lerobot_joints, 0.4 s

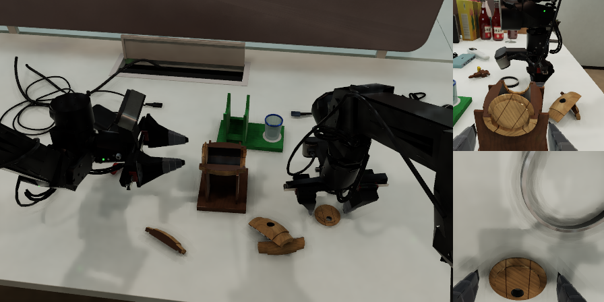R joints 17 123 95 -60 0 6, 397 -191 16, 0 0 -100, 17 -99 0, 60. L joints -8 125 65 51 78 6, 422 77 111, 7 -100 -3, -100 -7 6, 54. Camera -37 -53 611, 68 7 -73, 11 -99 0
{"right_j1.pos": 16.8, "right_j2.pos": 123.1, "right_j3.pos": 95.2, "right_j4.pos": -60.4, "right_j5.pos": -0.2, "right_j6.pos": 6.3, "right_grip.pos": 68, "left_j1.pos": -8.4, "left_j2.pos": 125.0, "left_j3.pos": 64.9, "left_j4.pos": 51.4, "left_j5.pos": 78.0, "left_j6.pos": 5.9, "left_grip.pos": 62}

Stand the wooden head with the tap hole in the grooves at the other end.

{"right_j1.pos": 16.8, "right_j2.pos": 123.7, "right_j3.pos": 94.9, "right_j4.pos": -59.6, "right_j5.pos": -0.2, "right_j6.pos": 6.2, "right_grip.pos": 67, "left_j1.pos": -6.6, "left_j2.pos": 110.7, "left_j3.pos": 54.0, "left_j4.pos": 37.1, "left_j5.pos": 66.8, "left_j6.pos": 6.9, "left_grip.pos": 62}
